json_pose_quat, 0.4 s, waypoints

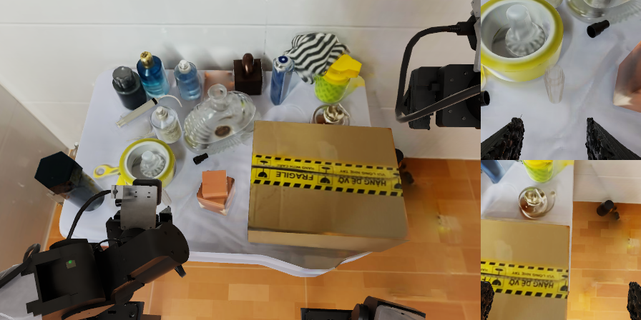R 279 -293 308, 48 1 -87, 2 -100 0, 94. L 186 125 84, 72 -2 -69, -1 -100 1, 45. Camera 15 -42 678, 43 3 -90, 4 -100 -1
{"right": {"position": [0.279, -0.293, 0.308], "rotation": [0.003, -0.968, -0.010, -0.250], "gripper": 0.094}, "left": {"position": [0.186, 0.125, 0.084], "rotation": [0.006, 0.919, -0.005, 0.394], "gripper": 0.045}}

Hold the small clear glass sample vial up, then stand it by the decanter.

{"left": {"position": [0.188, 0.127, 0.086], "rotation": [0.001, 0.916, -0.004, 0.401], "gripper": 0.044}}
